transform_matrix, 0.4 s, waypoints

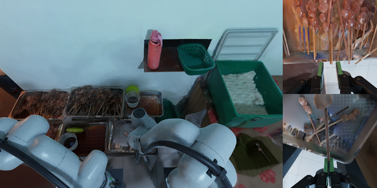R 277 0 192, -3 0 -100, 37 -93 -2, 5. L 256 842 160, -4 -1 -100, 0 -100 1, 28. Camera -89 -6 1277, 56 -1 -83, -2 -100 0
right matrix: 0.929 0.368 -0.032 0.277 0.368 -0.930 0.004 0.000 -0.028 -0.016 -0.999 0.192; gripper: 0.005
left matrix: 0.999 -0.003 -0.043 0.256 -0.004 -1.000 -0.010 0.842 -0.043 0.010 -0.999 0.160; gripper: 0.028

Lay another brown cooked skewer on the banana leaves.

right matrix: 0.936 0.351 0.015 0.305 0.351 -0.936 0.006 -0.177 0.016 0.000 -1.000 0.302; gripper: 0.000
left matrix: 0.999 -0.003 -0.042 0.256 -0.004 -1.000 -0.010 0.842 -0.042 0.011 -0.999 0.160
